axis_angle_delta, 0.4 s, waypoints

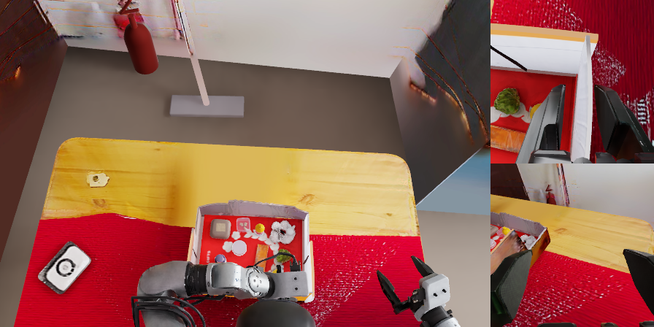R 239 -266 187, 86 43 -29, 42 -90 -10, 82. L 189 -54 99, 4 -64 -77, -100 -6 1, 25. Camera 40 56 1070, 43 2 -90, 5 -100 1

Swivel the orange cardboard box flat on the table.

left position: -0.2 0.0 -0.1; rotation: 0.24 0.14 -0.96 0.5; gripper: 2.2
